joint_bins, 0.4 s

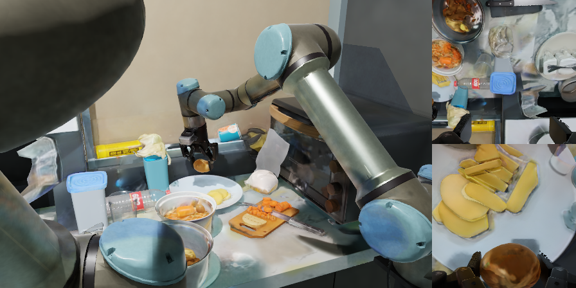R joints 103 -40 69 -122 -101 58, 741 -43 99, 9 -17 -98, 71 71 -6, 66. L joints 72 -126 112 -103 -82 -14, 375 360 527, 47 0 -88, 2 100 1, 87. Camera -465 371 645, 88 -34 -34, -36 -93 0

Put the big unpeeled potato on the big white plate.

129 142 130 112 127 129 76 128 128 128 128 128 128 253
